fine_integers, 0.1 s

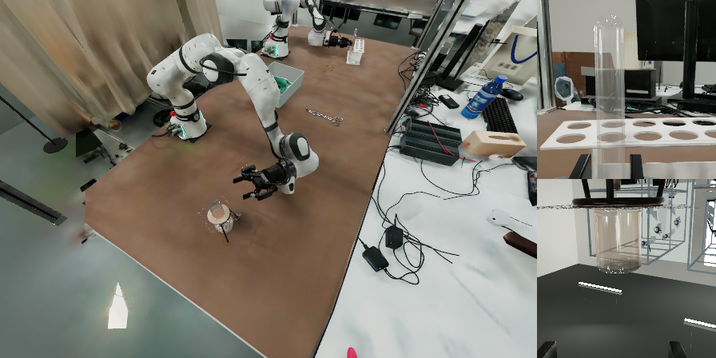R 558 -838 218, -48 -87 15, 88 -48 0, 75. L 498 810 84, 98 22 2, 22 -98 0, 30. Camera 857 -1136 850, -30 50 -81, 87 50 -1
55800,-83815,21848,14258,8474,-16669,7474,49823,80997,8361,-20882,-2311,-21266,2977

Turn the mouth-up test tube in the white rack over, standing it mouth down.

55802,-83817,21851,14253,8472,-16669,7507,45704,80031,9766,-21096,-2051,-20866,3008
